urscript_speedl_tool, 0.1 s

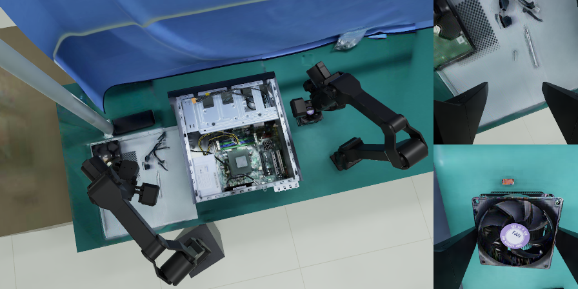R 352 1080 307, -10 99 -3, 97 10 21, 77. L -252 994 21, 3 100 3, 98 -2 -21, 60. Camera 1140, 1 99 17, 100 -1 0

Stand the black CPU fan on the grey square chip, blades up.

speedl(in_tool([0.000, -0.006, -0.053, 0.04, -0.08, 0.01]), a=5) # right
rq_move(146) # right
speedl(in_tool([0.000, 0.000, 0.000, 0.00, 0.00, 0.00]), a=5) # left
rq_move(77) # left
